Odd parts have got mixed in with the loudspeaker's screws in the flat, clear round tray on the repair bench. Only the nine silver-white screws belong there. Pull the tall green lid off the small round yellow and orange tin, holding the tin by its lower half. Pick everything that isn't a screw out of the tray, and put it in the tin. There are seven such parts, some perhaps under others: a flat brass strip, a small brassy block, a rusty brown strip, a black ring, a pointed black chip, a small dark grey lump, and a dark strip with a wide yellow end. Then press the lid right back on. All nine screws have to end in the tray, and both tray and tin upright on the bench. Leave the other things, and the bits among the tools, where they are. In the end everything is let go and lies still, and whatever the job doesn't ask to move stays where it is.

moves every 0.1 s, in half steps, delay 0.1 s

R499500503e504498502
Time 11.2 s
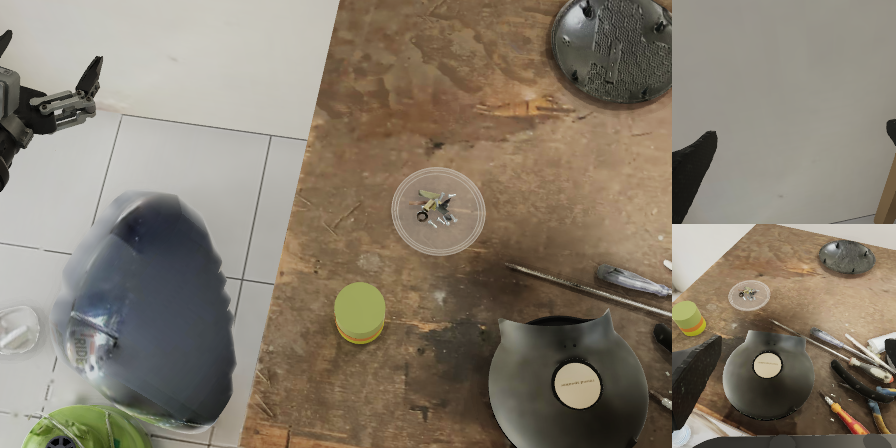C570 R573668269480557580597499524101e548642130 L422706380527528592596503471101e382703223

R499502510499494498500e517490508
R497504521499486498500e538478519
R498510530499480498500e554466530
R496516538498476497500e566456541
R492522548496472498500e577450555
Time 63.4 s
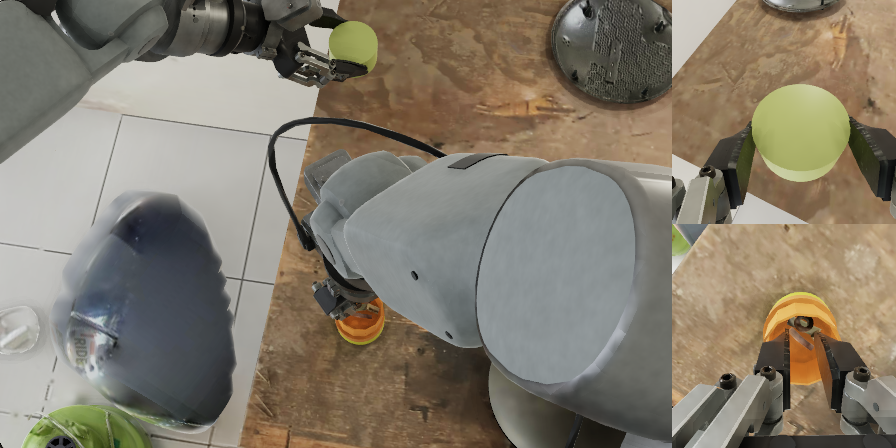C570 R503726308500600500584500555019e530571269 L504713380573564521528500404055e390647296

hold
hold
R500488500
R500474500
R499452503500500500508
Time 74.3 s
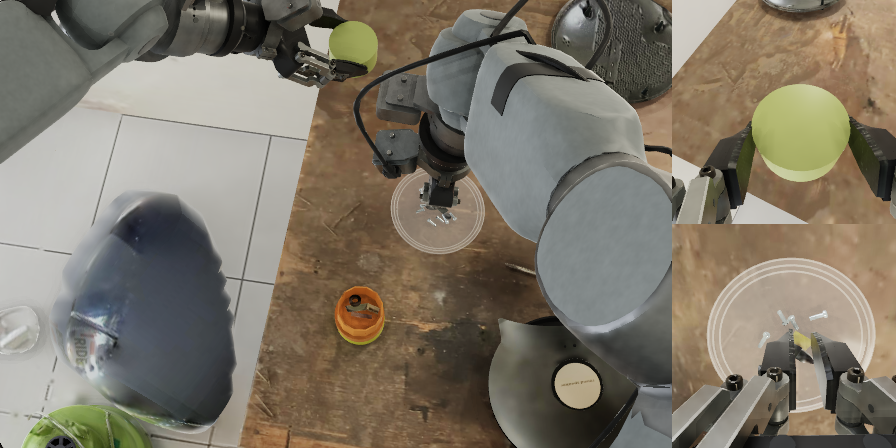C570 R526737342500600500516500599015e542601276 L504713380573564521528500404055e390647296

R500500500500500500495
R500482500500500500495
R500464500500500500504
R504444483
R509438466
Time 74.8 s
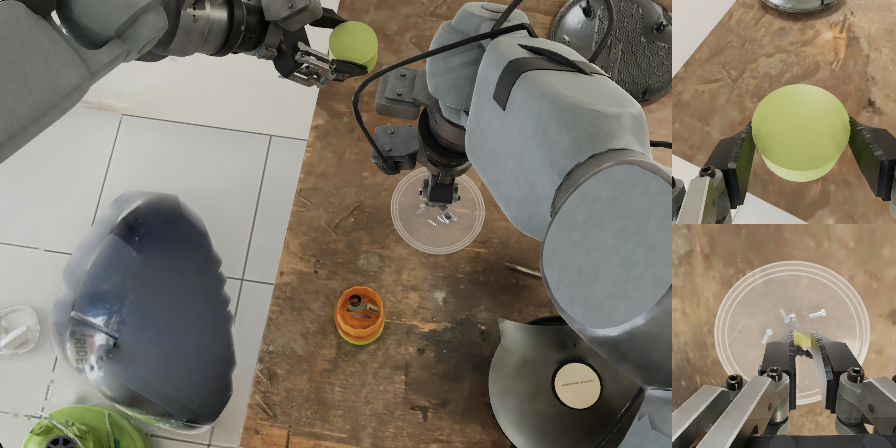C570 R526731341500600500516500599015e543596274 L504713380573564521528500404055e390647296

R509438454
R506438454
R503460472
R501484490
R501498497
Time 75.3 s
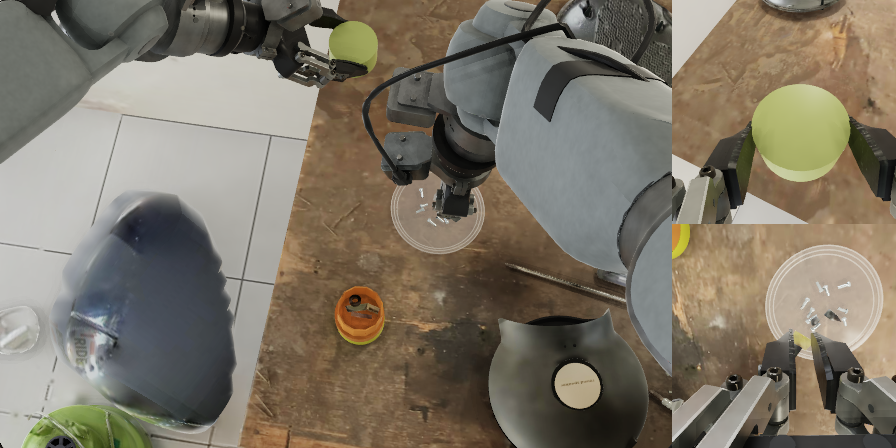C570 R527721333500600500516500599015e548586268 L504713380573564521528500404055e390647296

hold
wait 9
R488500489500494500500e497494499
R460502464499478498500e493484497
R422506429499460498500e487472494
R395504401498448501500e483462492
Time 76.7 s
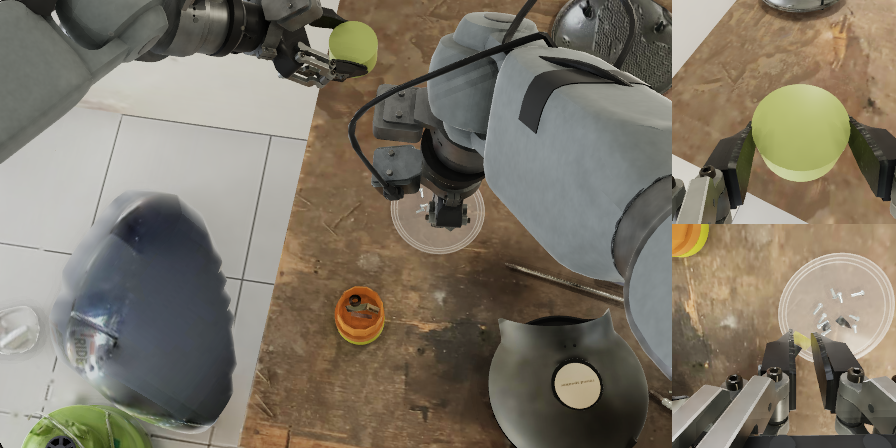C570 R521721327502600501501499600015e547582267 L504713380573564521528500404055e390647296

R391500384497446502500e483460487
R410498391498452504500e485464488
R441498421498468504500e490476492
R475498461498488501500e497490495
R492500491
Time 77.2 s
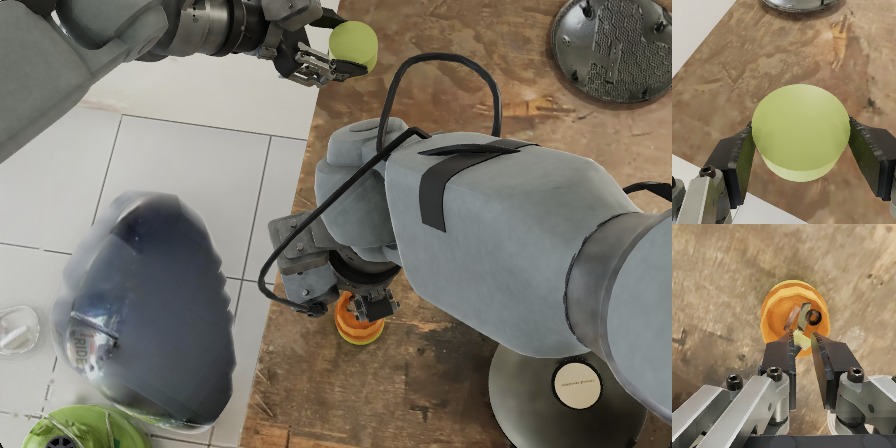C570 R504721306501600500469500595015e543576265 L504713380573564521528500404055e390647296

R496500500
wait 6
R501512497
R501524497
R502528496
R504528500
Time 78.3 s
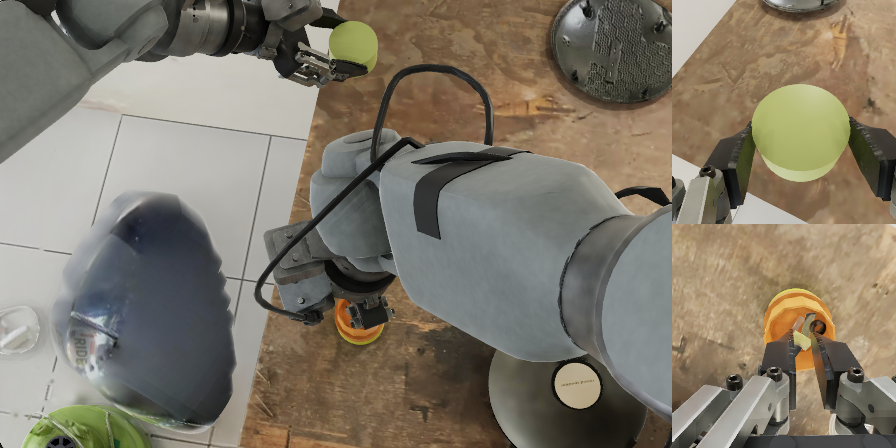C570 R503724306500600500468500595015e543577266 L504713380573564521528500404055e390647296

R504518500500500500514
R503508501500500500505
hold
hold
hold
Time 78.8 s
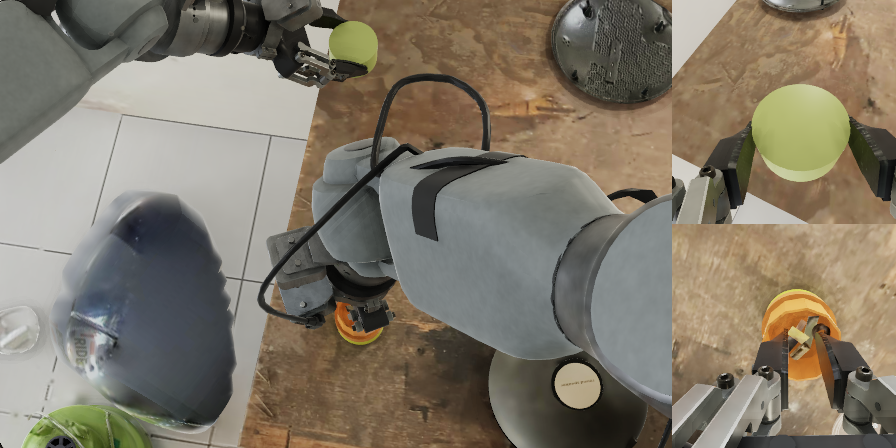C570 R503726306500600500468500595021e543579267 L504713380573564521528500404055e390647296

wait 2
R502486499
R502474499
R500458500500500500505
R497450499500500500505
R497466502
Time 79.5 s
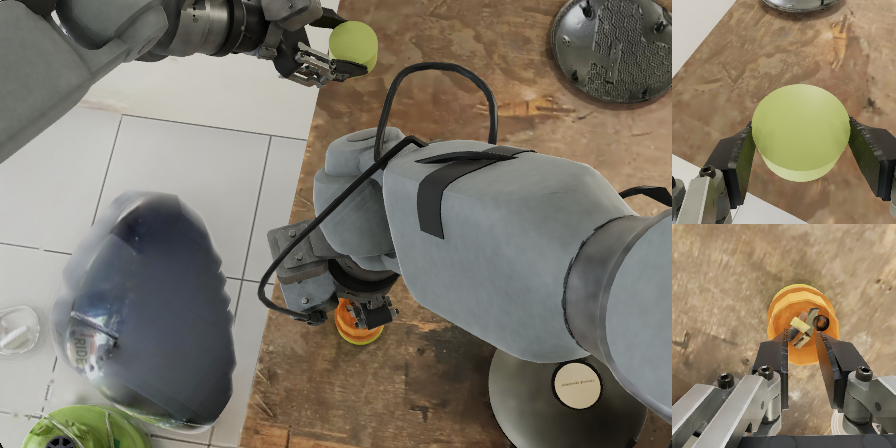C570 R504720306501600500468500595024e544576265 L504713380573564521528500404055e390647296

R497488502
hold
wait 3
R499502510499498503500e502506503
R502510544503490505500e503520512
R514524586507480507500e502540525
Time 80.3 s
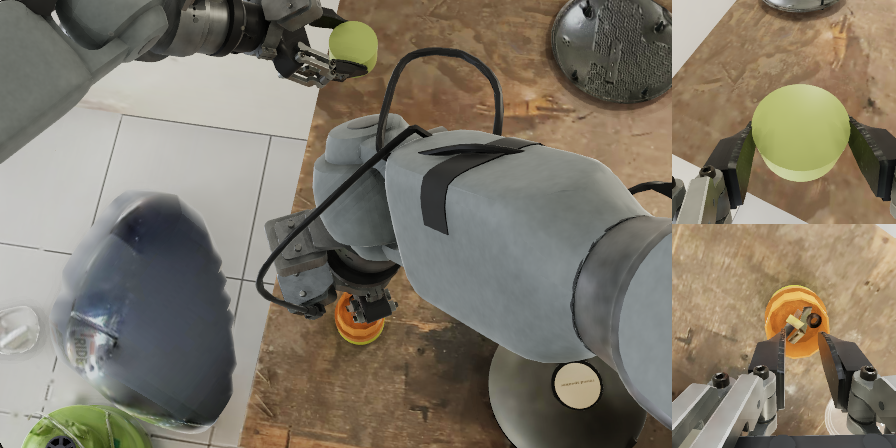C570 R503719308499600500466499594024e544575264 L504713380573564521528500404055e390647296

R529534609507472507500e500558533
R553542618507466503500e500572538
R572546610503464498500e501578535
R589548593501468494500e499580532
R594544571499472491500e499572524
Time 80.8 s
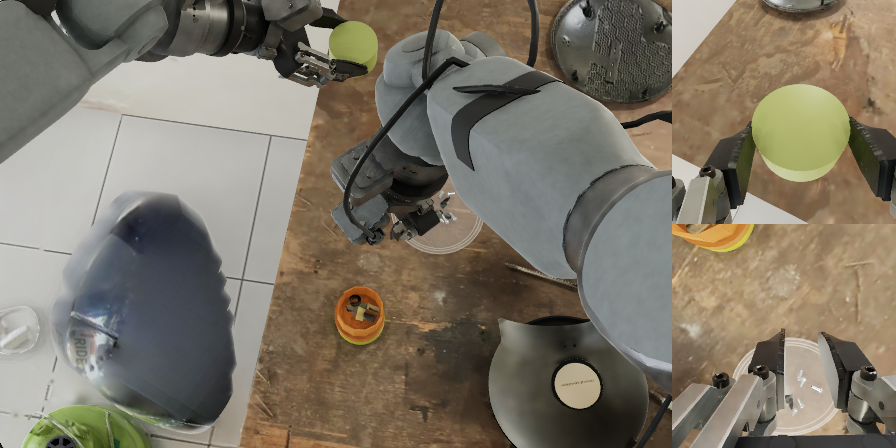C570 R514728332495600502438495579024e544590272 L504713380573564521528500404055e390647296

R585534545496478490500e499558517
R555520527498488494500e499536510
R524508516e499516506
R504502507
hold
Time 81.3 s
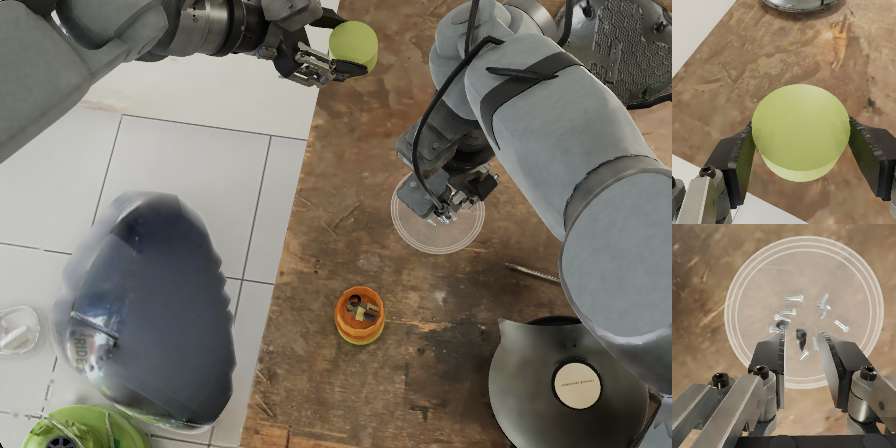C570 R529734340500600500428500570024e544600275 L504713380573564521528500404055e390647296

hold
hold
R498504501500500500494
R497508499500500500494
R499510498500500500489
R500510500500500500492
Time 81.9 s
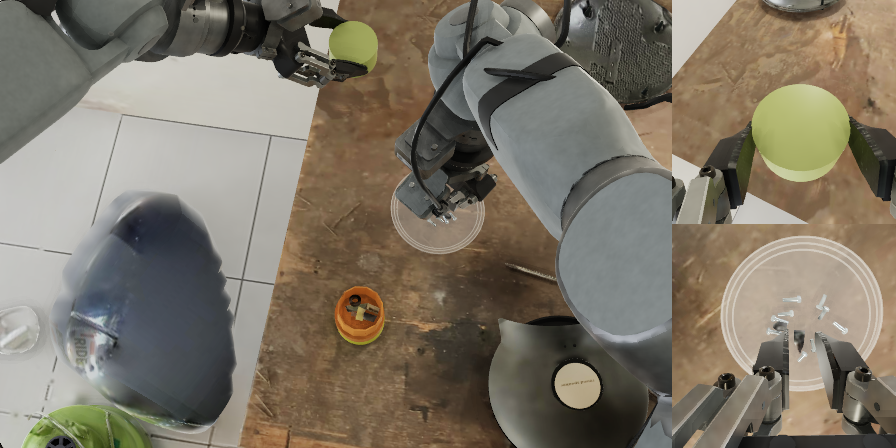C570 R529735340500600500428500569019e544601275 L504713380573564521528500404055e390647296

R501510502500500500495
R501512502
R502508499
hold
hold
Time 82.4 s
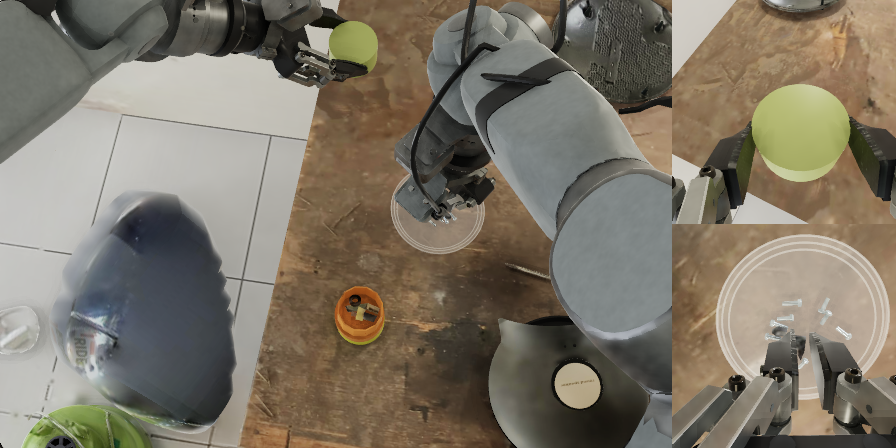C570 R529737340500600500428500569013e544603276 L504713380573564521528500404055e390647296

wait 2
R500500500499500498495
R500500500499500498495
R501500502500500500493
R502500499500502500495
R500500500500502500495
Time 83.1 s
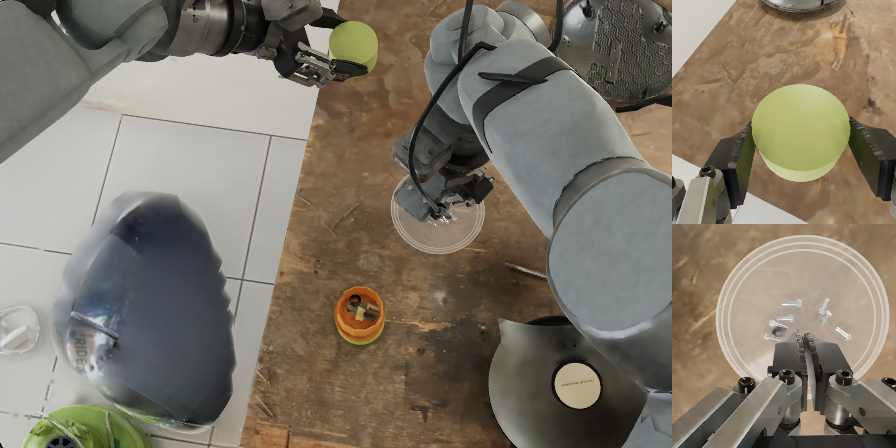C570 R529737341500600500428500569006e544602276 L504713380573564521528500404055e390647296

R500500500500500500495
R500500500500500500495
R500482500500500500504
R500464500
R495446508
R491440513
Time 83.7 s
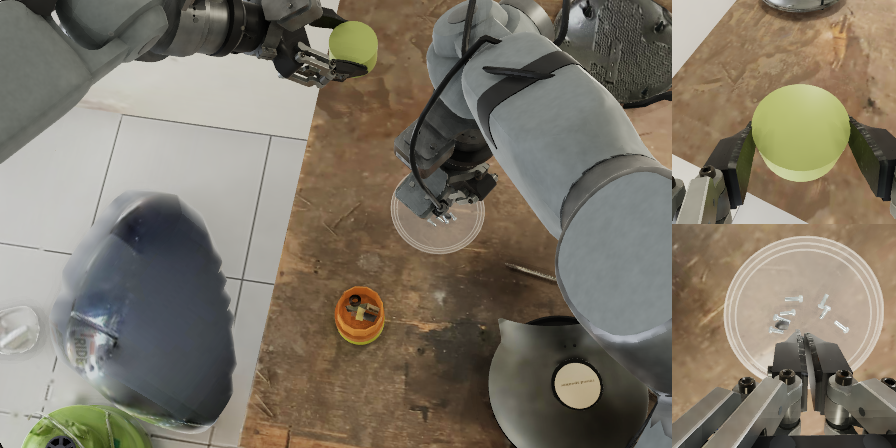C570 R529731340501600499428501570006e544599275 L504713380573564521528500404055e390647296

R487438517
R487438517
R490462511
R494486506
R499500498
